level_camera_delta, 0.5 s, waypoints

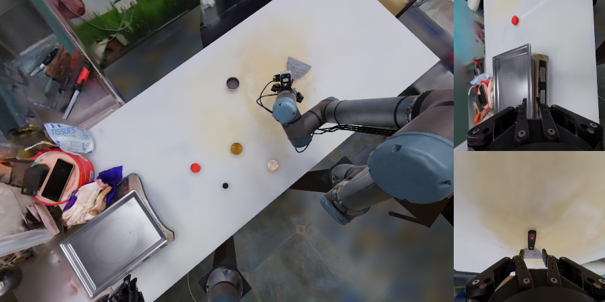R 283 833 424, 30 71 63, -90 0 43, 45. L -335 741 -342, -36 81 46, 49 59 -64, 23. Camera 904, 0 99 16, 100 0 0

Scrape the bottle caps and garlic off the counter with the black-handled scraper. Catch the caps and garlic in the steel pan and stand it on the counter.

R514529527500501500500 L484533515512500510499
